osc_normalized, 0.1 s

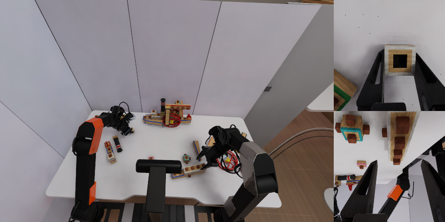R 209 -203 106, -14 49 -86, -97 -24 2, 53. L 454 217 27, 31 -39 -87, -77 -64 2, 31. Camera -100 -13 808, 70 -1 -72, 3 -100 4

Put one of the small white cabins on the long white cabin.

[0.000, 0.000, 0.000, 0.000, 0.000, 0.000, -0.10, -0.010, -0.015, 0.071, -0.011, 0.002, 0.011, 0.99]
